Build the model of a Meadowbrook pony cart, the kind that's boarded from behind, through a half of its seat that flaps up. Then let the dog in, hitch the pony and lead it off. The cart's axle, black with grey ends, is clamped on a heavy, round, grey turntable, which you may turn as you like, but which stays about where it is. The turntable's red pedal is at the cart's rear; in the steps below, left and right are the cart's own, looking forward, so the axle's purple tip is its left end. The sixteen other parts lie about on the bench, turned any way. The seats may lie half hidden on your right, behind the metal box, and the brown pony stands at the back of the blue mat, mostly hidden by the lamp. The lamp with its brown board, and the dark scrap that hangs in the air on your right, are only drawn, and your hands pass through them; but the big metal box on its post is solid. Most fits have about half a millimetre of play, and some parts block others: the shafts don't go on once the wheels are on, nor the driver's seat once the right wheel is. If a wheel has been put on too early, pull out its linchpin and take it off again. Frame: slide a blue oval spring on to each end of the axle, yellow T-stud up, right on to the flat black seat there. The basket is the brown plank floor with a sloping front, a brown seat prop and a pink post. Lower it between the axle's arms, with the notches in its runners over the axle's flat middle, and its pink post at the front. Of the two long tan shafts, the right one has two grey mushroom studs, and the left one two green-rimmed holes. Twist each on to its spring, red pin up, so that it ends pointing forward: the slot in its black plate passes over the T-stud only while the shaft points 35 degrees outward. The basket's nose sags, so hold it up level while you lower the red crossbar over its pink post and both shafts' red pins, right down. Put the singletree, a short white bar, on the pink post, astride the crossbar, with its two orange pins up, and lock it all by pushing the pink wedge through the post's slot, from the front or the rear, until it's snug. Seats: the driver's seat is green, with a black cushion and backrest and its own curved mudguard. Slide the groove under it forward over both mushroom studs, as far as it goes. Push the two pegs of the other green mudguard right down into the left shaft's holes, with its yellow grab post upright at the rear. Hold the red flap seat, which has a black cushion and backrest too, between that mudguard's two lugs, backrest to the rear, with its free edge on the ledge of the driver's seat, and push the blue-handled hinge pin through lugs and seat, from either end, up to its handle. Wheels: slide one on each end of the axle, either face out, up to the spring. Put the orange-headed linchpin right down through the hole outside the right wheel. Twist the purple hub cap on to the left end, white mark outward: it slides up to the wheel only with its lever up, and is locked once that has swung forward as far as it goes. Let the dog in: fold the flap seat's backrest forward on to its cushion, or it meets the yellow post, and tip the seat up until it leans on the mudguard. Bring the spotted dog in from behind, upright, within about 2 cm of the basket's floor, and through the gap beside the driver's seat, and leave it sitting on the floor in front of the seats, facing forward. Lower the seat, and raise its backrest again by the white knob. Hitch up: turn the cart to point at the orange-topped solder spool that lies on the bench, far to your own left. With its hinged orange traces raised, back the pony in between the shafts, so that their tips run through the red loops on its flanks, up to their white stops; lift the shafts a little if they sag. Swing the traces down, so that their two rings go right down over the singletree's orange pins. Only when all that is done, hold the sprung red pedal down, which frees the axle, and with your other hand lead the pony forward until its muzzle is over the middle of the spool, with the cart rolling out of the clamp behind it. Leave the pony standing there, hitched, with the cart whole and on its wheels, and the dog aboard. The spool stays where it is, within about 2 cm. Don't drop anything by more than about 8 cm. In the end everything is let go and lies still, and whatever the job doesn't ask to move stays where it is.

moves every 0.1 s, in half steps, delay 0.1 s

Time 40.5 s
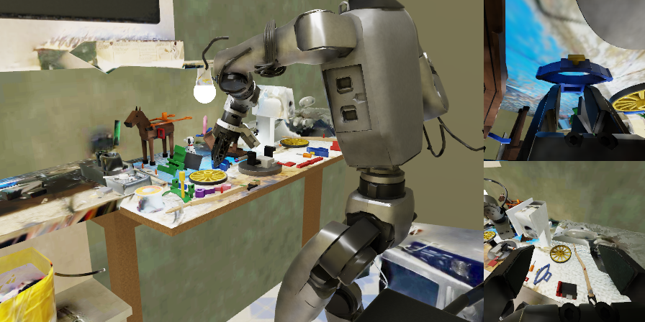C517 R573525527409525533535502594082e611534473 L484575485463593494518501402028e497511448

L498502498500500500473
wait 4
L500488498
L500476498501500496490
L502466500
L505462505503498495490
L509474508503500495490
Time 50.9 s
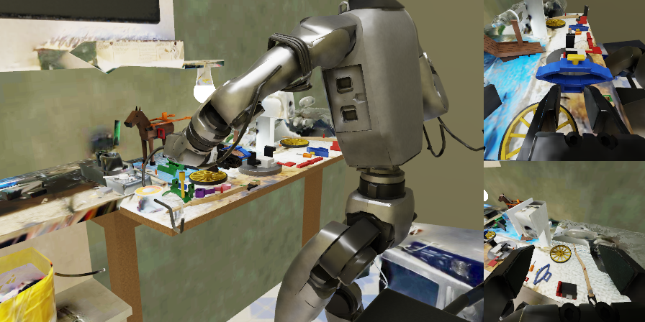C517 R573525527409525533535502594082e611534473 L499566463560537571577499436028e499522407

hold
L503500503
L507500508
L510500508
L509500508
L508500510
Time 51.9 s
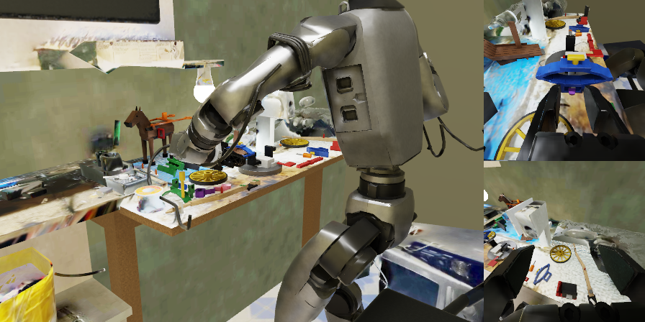C517 R573525527409525533535502594082e611534473 L501566466559538571577499436028e499522407

L507500508
L507500508
L507498508
L505500505
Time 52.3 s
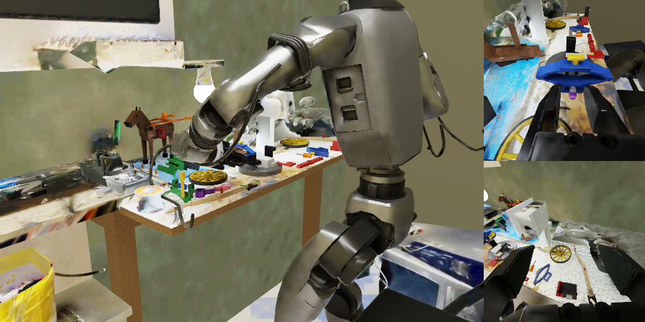C517 R573525527409525533535502594082e611534473 L502566467559538571577499436028e499522407

L505500505
L505500505
L507500508
L507500508
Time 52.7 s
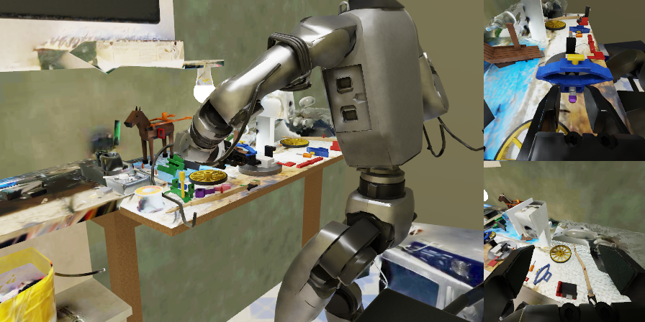C517 R573525527409525533535502594082e611534473 L502566467559538571577499436028e499522407

L507500508
L507500506
L505500505
hold
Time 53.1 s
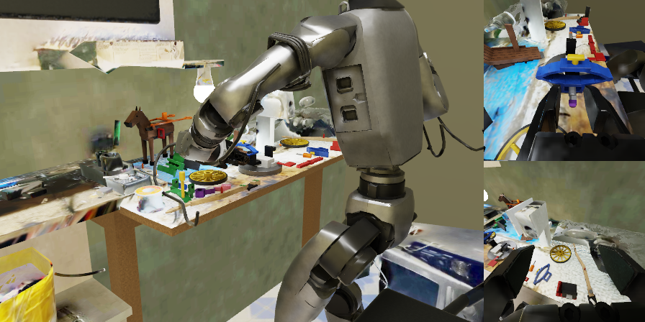C517 R573525527409525533535502594082e611534473 L503566468559538571577499436028e499522407

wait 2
L503498503
L505498505
L507498508
L505500507
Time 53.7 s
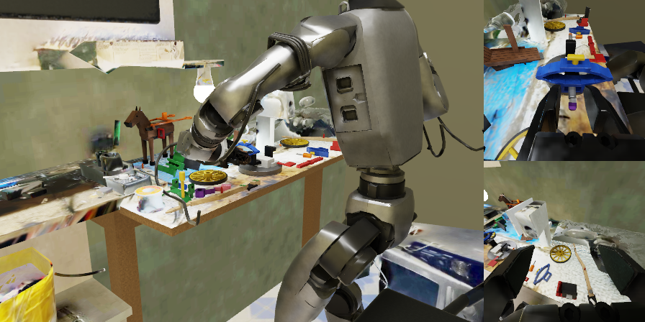C517 R573525527409525533535502594082e611534473 L504566469560538571577499436028e499522407

L505500507
L505500505
L507500506
L509500506
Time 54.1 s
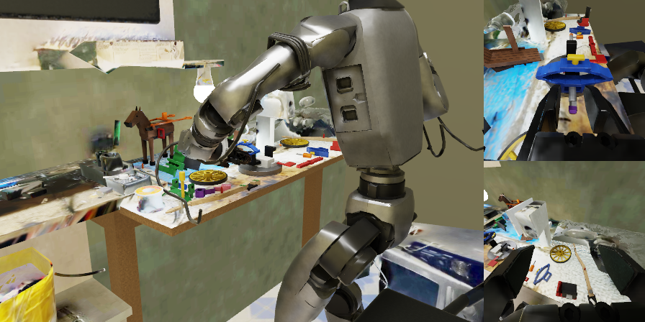C517 R573525527409525533535502594082e611534473 L504566470559538571577499436028e498522407

L507500508
L507500506
L507500506
L507500508
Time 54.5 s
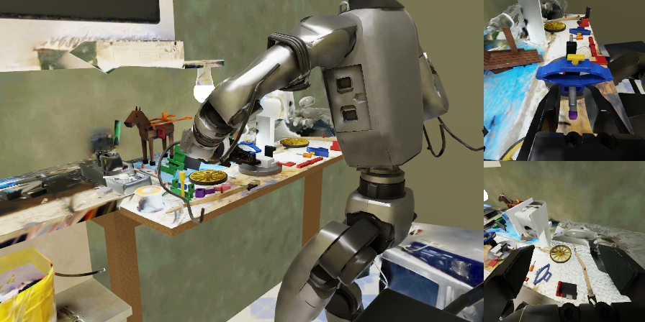C517 R573525527409525533535502594082e611534473 L505566471559538571577499436028e498522407

L509500508
L507500506
L505500503
L503500503
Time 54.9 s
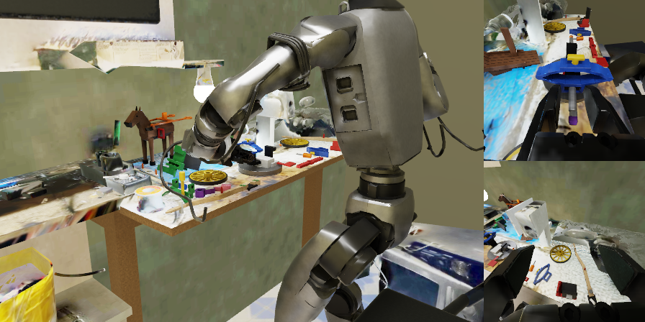C517 R573525527409525533535502594082e611534473 L506566472559538571577499436028e498522407

hold
hold
L502500500500502500514
L502500500500502500510
L502500500500502500508
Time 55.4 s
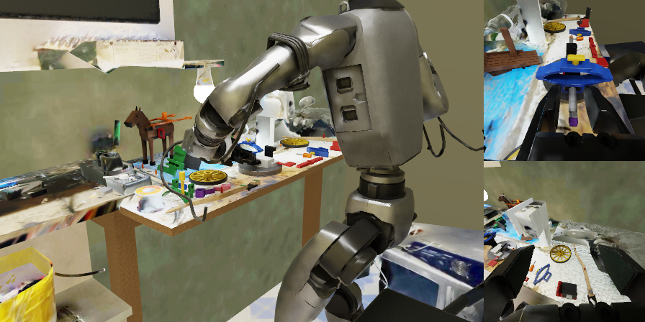C517 R573525527409525533535502594082e611534473 L506566472559538571577499436033e498522408

hold
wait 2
L495498495
L491496492
L488494489
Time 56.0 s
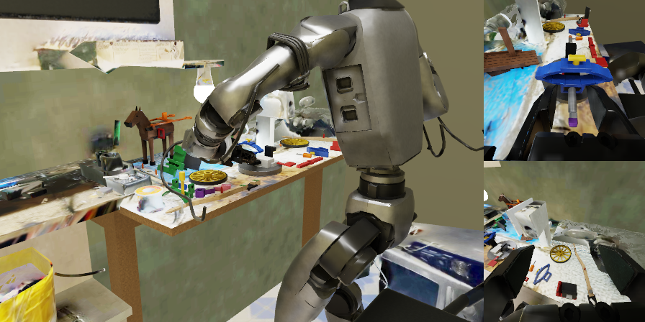C517 R573525527409525533535502594082e611534473 L506566471560538570576499435037e498522408

L486494489
L486494489
L488496491
L490496492
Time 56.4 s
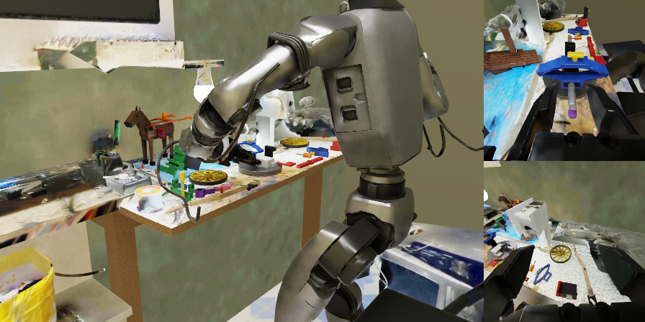C517 R573525527409525533535502594082e611534473 L504565470560538570576499435037e498522407

L490496492
L490496492
L490496492
L490496492
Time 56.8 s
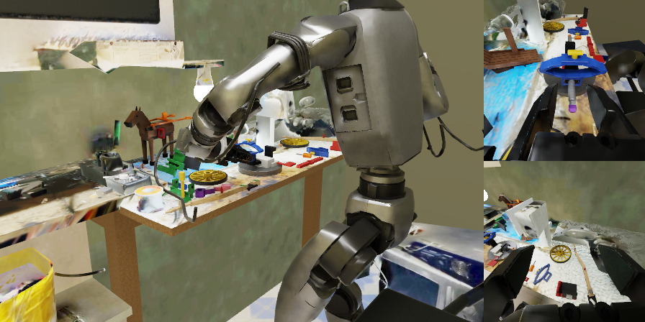C517 R573525527409525533535502594082e611534473 L504565469561538570576499435037e498521407

L490496492
L490498492
L490498492
L490496492500496500500
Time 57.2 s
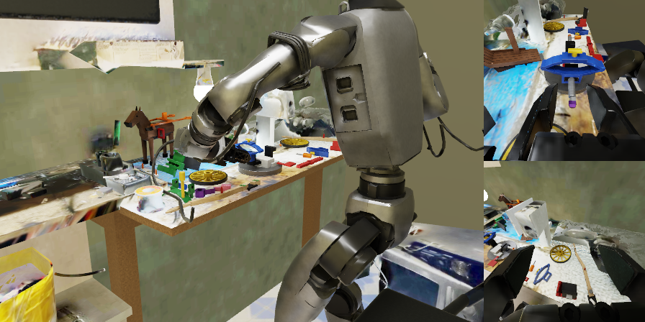C517 R573525527409525533535502594082e611534473 L503565468561538570576499435037e498521407

L490496492
L491496492
L493496494
L493496494
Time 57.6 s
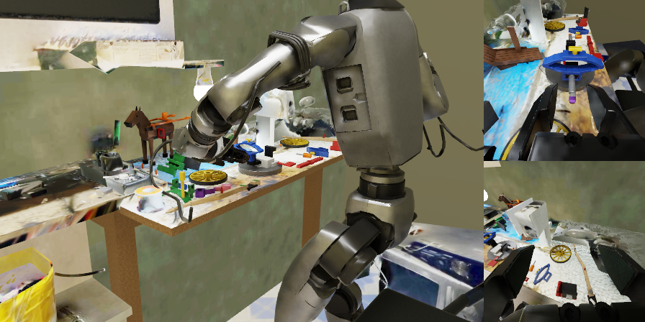C517 R573525527409525533535502594082e611534473 L502564467560538570576499435037e498521406

L493498494
L495498497
L495498497
L495500497
L495498497
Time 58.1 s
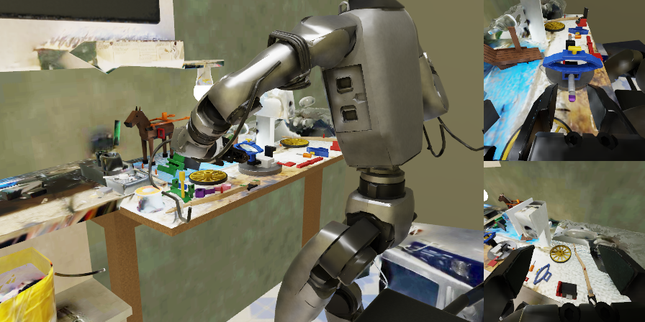C517 R573525527409525533535502594082e611534473 L501564467560538570576499435037e498520406

L496498499
hold
hold
hold
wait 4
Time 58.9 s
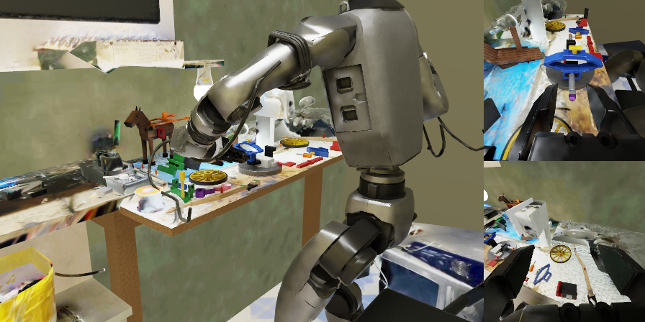C517 R573525527409525533535502594082e611534473 L501564466560538571577499436037e498520405

L493492492497500505485
L491482486492500510485
L487478483489500514491
L491476486487502514500
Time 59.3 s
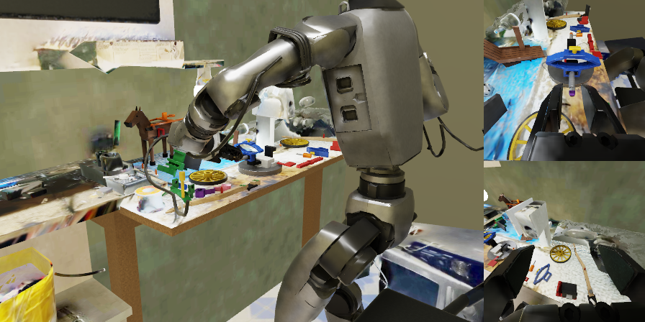C517 R573525527409525533535502594082e611534473 L499561464557544569577500436023e497516403

L492480490489504512500
L495488495494502507500
hold
hold
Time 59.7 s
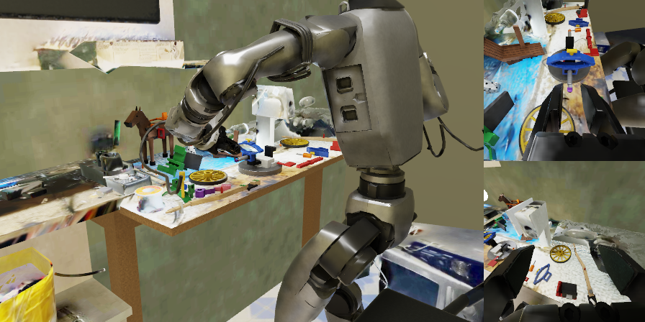C517 R573525527409525533535502594082e611534473 L498559462556549567576501436023e497512402

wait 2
L503506505
L505510507
L508514510
L509514508
